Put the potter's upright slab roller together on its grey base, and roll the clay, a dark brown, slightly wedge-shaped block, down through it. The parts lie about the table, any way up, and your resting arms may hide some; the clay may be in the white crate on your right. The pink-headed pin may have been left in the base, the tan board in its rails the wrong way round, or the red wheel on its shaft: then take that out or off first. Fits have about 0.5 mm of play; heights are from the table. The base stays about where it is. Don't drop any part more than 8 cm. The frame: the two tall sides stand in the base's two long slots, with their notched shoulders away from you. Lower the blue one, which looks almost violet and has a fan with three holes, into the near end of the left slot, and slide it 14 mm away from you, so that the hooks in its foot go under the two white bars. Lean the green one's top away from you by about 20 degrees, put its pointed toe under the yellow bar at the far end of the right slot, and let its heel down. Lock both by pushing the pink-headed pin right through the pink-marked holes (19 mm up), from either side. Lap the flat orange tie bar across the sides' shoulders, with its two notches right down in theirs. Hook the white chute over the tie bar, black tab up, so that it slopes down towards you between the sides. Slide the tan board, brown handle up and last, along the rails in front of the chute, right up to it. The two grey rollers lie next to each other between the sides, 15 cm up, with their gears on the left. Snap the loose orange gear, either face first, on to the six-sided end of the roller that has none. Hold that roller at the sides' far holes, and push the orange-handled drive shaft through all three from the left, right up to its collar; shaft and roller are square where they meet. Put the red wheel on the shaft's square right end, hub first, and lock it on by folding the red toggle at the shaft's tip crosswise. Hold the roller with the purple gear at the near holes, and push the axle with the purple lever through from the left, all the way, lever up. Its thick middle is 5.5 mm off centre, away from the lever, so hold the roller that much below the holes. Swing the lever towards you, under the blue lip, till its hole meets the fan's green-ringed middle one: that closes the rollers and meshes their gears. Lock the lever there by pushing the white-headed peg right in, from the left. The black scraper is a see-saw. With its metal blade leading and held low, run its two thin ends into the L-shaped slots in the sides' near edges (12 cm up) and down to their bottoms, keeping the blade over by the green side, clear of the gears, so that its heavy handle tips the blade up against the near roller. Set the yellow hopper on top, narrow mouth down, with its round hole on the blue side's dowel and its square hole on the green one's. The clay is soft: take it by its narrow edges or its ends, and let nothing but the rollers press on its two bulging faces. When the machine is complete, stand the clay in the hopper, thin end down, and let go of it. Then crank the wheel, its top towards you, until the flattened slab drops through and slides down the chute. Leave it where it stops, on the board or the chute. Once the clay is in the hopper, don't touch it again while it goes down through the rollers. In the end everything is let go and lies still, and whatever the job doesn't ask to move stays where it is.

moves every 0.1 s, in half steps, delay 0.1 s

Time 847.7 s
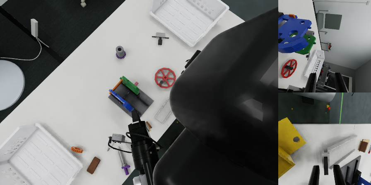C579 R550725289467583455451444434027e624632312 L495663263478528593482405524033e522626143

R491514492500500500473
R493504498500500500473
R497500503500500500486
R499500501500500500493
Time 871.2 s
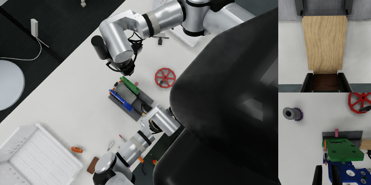C579 R479678314499600500576501435017e543608335 L525726255504600497565500576044e479648211

L500508500500498503490
L500506500
L501506499
L499508499
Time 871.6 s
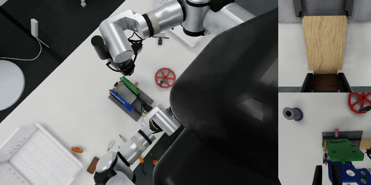C579 R479678314499600500576501435017e543608335 L525727255503600497565501576044e479648212

L497508500
L497508500
L496506501
L497502503501500501490
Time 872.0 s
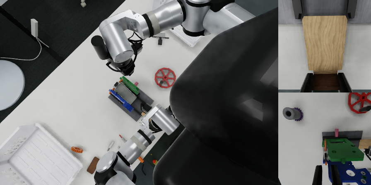C579 R479678314499600500576501435017e543608335 L524729255503600497565501576044e479648212

L496502504
L494502505503500503490
L496502504
L496502504
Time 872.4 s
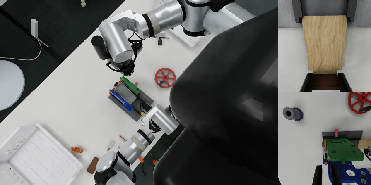C579 R479678314499600500576501435017e543608335 L523729256501600498565501576044e479648212

L493502504
L493502504
L491502505501500501490
L491502505
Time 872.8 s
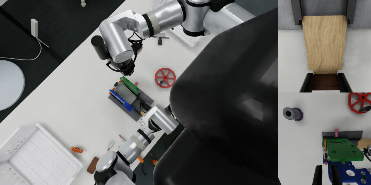C579 R479678314499600500576501435017e543608335 L523729257501600498565501576044e479648212

L491500508
L490500509
L488500511503500503490
L490502509
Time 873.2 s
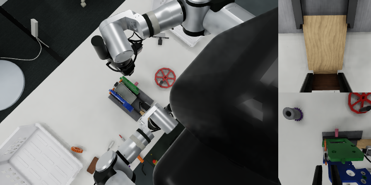C579 R479678314499600500576501435017e543608335 L522730257501600498565501576044e479648213

L493502507
L497500503
hold
hold
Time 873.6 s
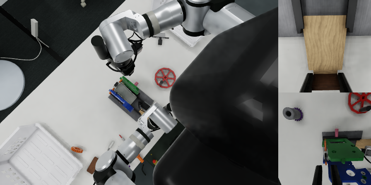C579 R479678314499600500576501435017e543608335 L521730258500600499565501576044e479647213

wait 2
L497500503
L494500505
L493500507501498501490
L493500507
L493500507
L493500507
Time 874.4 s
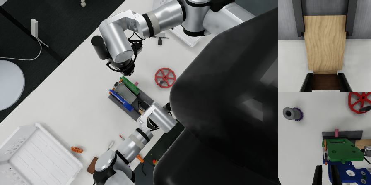C579 R479678314499600500576501435017e543608335 L520730259500600499565501576044e479647213

L493500507
L490500506
L490500506
L491500505
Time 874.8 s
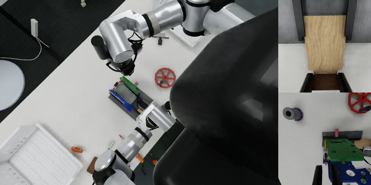C579 R479678314499600500576501435017e543608335 L519730260499600500565501576044e478647214

L493500504
L491500505
L490502506
L490502506
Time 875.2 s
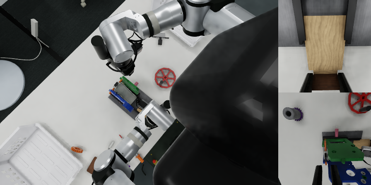C579 R479678314499600500576501435017e543608335 L517730261499600500565501576044e478647214

L496500504
L496500504
L493500504
L493500504
